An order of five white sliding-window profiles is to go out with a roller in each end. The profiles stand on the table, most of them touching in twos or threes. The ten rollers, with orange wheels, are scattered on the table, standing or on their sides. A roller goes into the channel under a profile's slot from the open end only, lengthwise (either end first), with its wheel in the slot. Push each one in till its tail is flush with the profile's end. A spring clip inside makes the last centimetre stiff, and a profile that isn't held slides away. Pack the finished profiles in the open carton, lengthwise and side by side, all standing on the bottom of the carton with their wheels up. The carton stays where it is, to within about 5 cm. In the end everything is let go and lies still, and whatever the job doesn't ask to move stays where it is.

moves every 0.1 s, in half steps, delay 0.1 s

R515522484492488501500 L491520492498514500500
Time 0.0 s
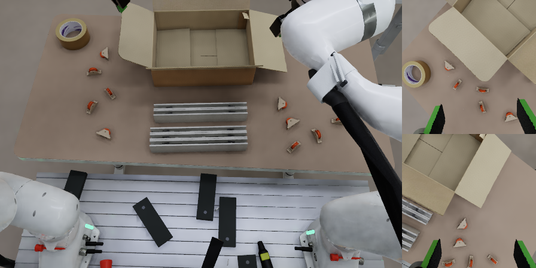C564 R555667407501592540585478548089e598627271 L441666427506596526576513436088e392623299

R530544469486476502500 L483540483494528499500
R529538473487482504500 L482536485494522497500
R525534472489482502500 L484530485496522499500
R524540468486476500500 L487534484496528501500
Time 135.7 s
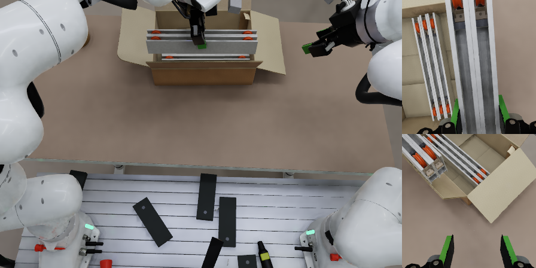C564 R570683406458581542571500571061e647645271 L499691417515599500498500400043e407626328

L505492543
L503494543
L503494551
L506496572
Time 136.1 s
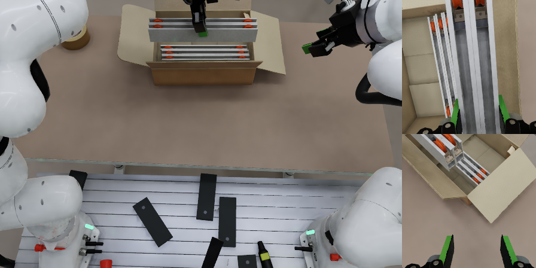C564 R570683406458581542571500571061e647645271 L500691427515599500498500400043e406631341

L504514574498498500490
L503520563
L504516547
L503530543
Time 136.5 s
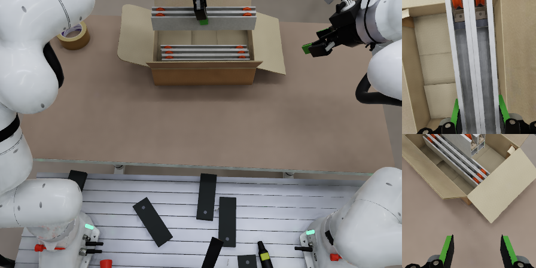C564 R570683406458581542571500571061e647645271 L501695441515599500499500400043e408639354

L501542541
L504548537
L506550536
L501544531
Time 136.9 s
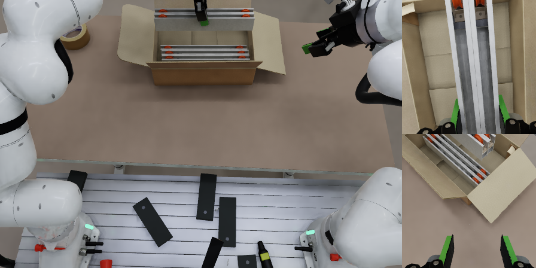C564 R570683406458581542571500571061e647645271 L501705449515599500499500400043e410644361

L502540525
L503532521
L502524514
L500518512
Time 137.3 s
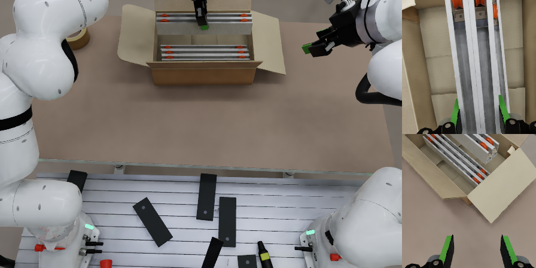C564 R570683406458581542571500571061e647645271 L501715453515599500499500400043e410648364

L500514510
L501510508
L501508506
L501508508
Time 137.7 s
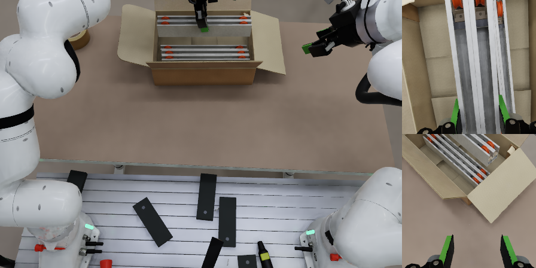C564 R570683406458581542571500571061e647645271 L501719455515599500499500400043e411650366

L501508508
L501508508
L501502506
L499496504
